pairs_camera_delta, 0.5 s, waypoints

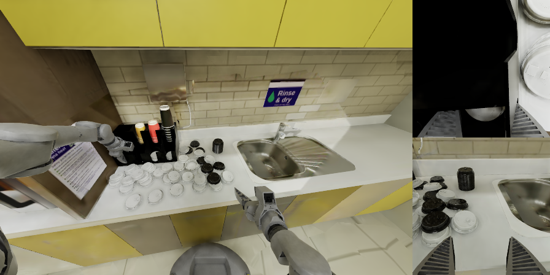R 191 254 574, -4 -6 100, 100 -3 4, 88. L -564 137 852, -16 50 85, 2 86 -51, 75. Base. Camera 647, 0 -81 -58

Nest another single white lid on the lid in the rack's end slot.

R: position x=+0 y=+0 z=+0 rotation rx=-0.1 ry=+0.0 rz=+0.0 grip=+1 | L: position x=+2 y=-79 z=-70 rotation rx=-5.2 ry=+0.1 rz=-0.5 grip=+4 | base forward=+0 left=+0 turn_left=+0.0
